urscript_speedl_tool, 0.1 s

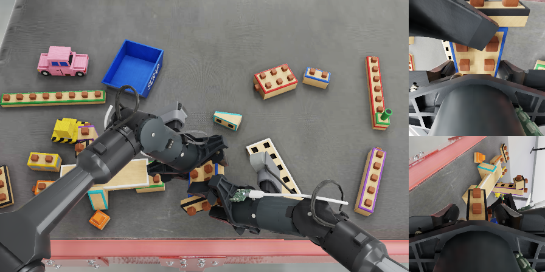R 27 696 228, -73 60 33, -52 -80 29, 56. L 23 712 304, 49 87 9, -85 50 -15, 63. Camera 840, 3 88 47, 100 -3 0

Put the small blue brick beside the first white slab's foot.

speedl(in_tool([0.000, 0.000, 0.000, 0.00, 0.03, 0.01]), a=5) # right
rq_move(100) # right
speedl(in_tool([0.000, 0.000, 0.000, 0.00, 0.00, 0.00]), a=5) # left
rq_move(103) # left
